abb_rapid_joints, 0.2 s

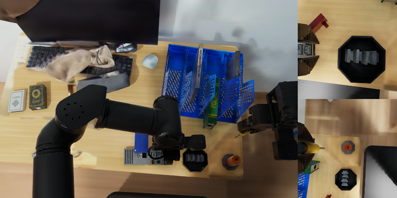R joints -116 -64 117 -108 0 -50 81, 363 -244 239, 0 0 -100, -7 100 0, 22. L joints 91 166 70 -102 98 69 16, 296 -5 26, 0 0 -100, -100 -8 0, 25. Camera 148 61 1071, 34 2 -94, 6 -100 0
T_ROB_R: MoveAbsJ [-115.6,-64.3,116.6,-107.7,-0.4,-50.4,81.5], vmax, fine, tool0;
T_ROB_R: g_MoveTo 22.1;
T_ROB_L: MoveAbsJ [90.6,165.6,69.7,-101.9,98.3,69.0,15.8], vmax, fine, tool0;
T_ROB_L: g_MoveTo 25.1;

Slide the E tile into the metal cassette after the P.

T_ROB_R: g_MoveTo 0.0;
T_ROB_L: MoveAbsJ [90.1,166.6,70.3,-101.2,99.6,69.4,16.1], vmax, fine, tool0;
T_ROB_L: g_MoveTo 24.3;
